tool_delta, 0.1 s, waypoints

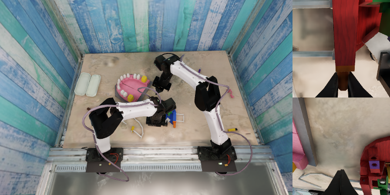R 48 840 519, -34 92 -19, 88 24 -40, 0. L 37 886 337, 2 100 5, 99 -2 -10, 12. Camera 924, -2 86 50, 100 2 0

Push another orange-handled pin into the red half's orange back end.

R511563469517480453500 L500498498500500500509
